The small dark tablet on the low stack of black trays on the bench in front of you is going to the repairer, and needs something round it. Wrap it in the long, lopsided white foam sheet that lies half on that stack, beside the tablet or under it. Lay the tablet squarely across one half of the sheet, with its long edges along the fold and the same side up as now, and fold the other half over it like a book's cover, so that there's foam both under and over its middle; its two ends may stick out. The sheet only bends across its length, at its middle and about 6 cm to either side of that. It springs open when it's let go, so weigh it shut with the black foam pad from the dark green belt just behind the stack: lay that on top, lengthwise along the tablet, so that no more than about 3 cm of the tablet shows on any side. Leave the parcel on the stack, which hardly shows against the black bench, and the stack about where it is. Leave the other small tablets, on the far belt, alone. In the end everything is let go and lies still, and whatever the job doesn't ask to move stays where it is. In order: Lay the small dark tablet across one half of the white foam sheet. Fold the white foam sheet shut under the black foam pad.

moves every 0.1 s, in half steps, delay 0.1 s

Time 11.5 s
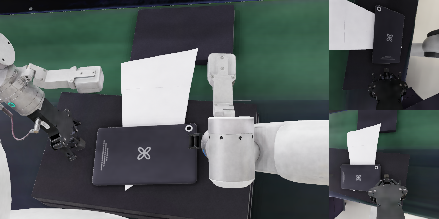C560 R490692337481586547598520502000e575608282 L426692338534592479511474404000e346598309

R562492540509500520500 L504492531501470477500
R566496549510502514500 L505494534501470479500
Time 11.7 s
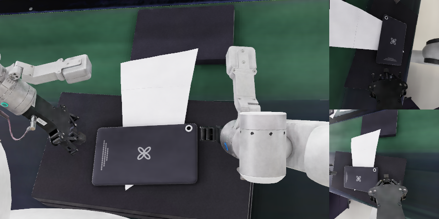C560 R495691340473582550596529505000e579607272 L427691341545588484519473405000e342600305

R563500554511502509500 L503496535502472482500
R543502537508500505500 L501498524500482488500
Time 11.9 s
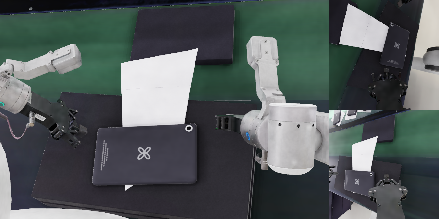C560 R500690346469579553594533506000e580606266 L427690344552585490527472408000e340602302

R539502539509498501500 L500500526504480491500
R540504549510496499500 L502500537505472489500
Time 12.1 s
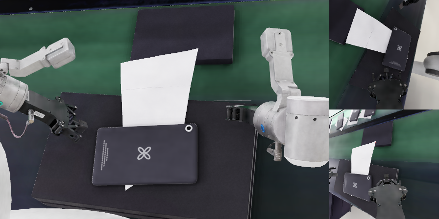C560 R504690350467576556593535508000e581606264 L428690347556582494532472410000e339603300

R533504540508498498500 L502502523503480492500
R523502546506496499500 L500502526503478495500
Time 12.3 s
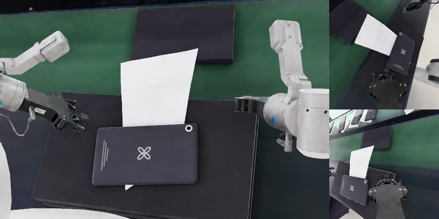C560 R508690355467574558593534510000e581606264 L428690351560580501539472412000e338604299

R522504559508494498500 L502500537503470492500
R518500550508496498500 L500502526502480494500
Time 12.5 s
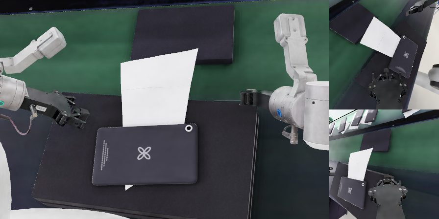C560 R510691359466573559593534512000e581606265 L428690355561579508547472416000e337605298

R509504549504498500500 L501504529503480495500e497518493
R505506563504498500500 L501502546503470495500e497520493
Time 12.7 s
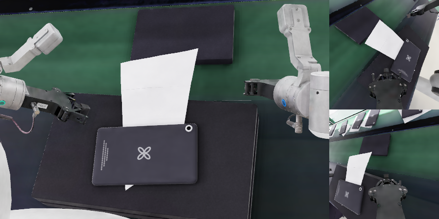C560 R512691365465571561593534514000e580606268 L428690358562577514553472420000e337606297

R502506549e491518530 L499504531502478497500
R500510548503496499500e488522530 L502504537503480495500
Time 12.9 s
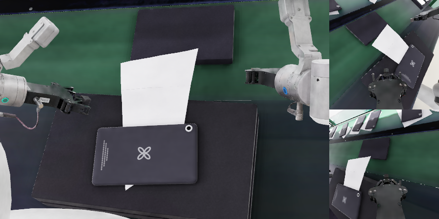C560 R513691371465570562593534515000e579607272 L428690362561576521560472425000e337608296

R504520557 L505502555504472493500
R500514545501498498500 L505504541502480497500
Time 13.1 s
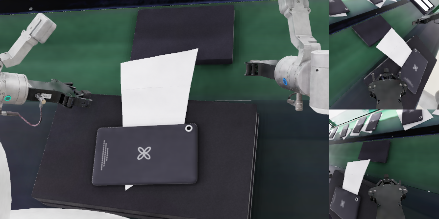C560 R513692376464570562593533516000e578609275 L428690367561574528566472431000e337609297

R497510541 L508506543500484496500
R500514545503498499500 L509508563503478495500
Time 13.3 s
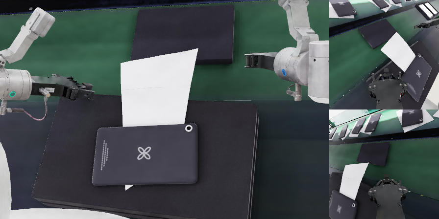C560 R514693381464570562593533517000e576610279 L428691371560573532571471435000e338610298

R500514552 L510510570503478495500
R499516549 L512512567503482495500
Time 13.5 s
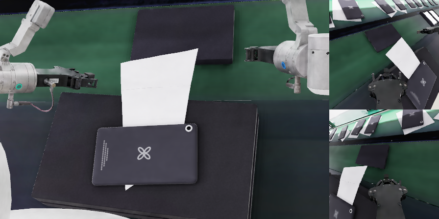C560 R514694386464569563593533518000e574611282 L429691379558572538575470441000e340611301

R498516548502498501500 L511514569502484497500
R497518546e478526531 L513516568502484497500
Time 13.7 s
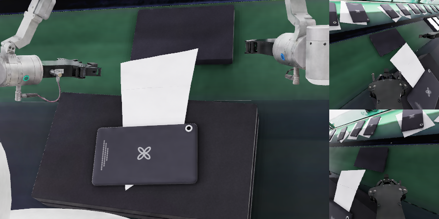C560 R514695391464568563593533518000e572612286 L430692386557570543579470446000e343613305

R498514532e484522518 L510510547501490498500e523528520
R494520527 L511514543501492498500e524530518
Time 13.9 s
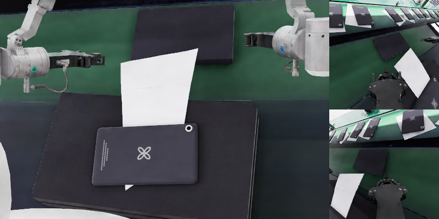C560 R514696396463568564593533519000e570614289 L431694392555569547581470450000e346615308

R496526536500498500500 L512520560502488497500
R495526542503498499500 L515524566500488496500
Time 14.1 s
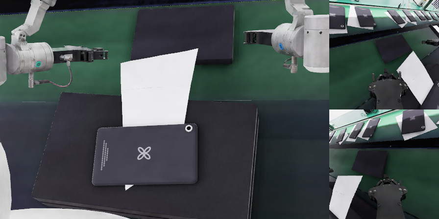C560 R514698399463568564593533519000e568616291 L432695398554569549582469452000e349618310

R496520528 L510516544499492497500
R493520522 L511522538500494500500
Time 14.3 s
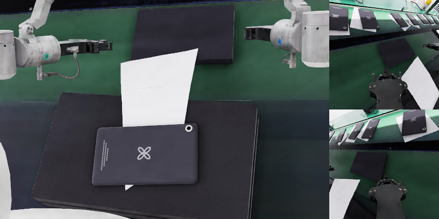C560 R514700403463567564592533519000e565617294 L433697404553568551584468456000e353620313

R495522523 L514528545501494498500
R494522520 L517528540501494498500
